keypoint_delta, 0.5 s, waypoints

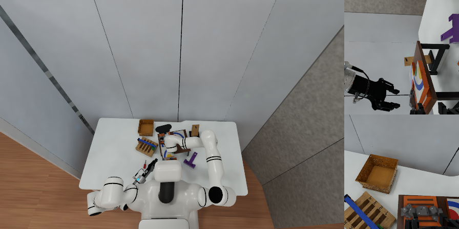R -50 1187 597, -13 82 56, 98 0 22, 41. L -116 1241 438, 58 5 81, 0 100 -6, 30. Camera 1384, 0 83 55, 100 1 0

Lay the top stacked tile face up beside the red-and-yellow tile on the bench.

R499501501505499501496500499 L513501497496486505496495499
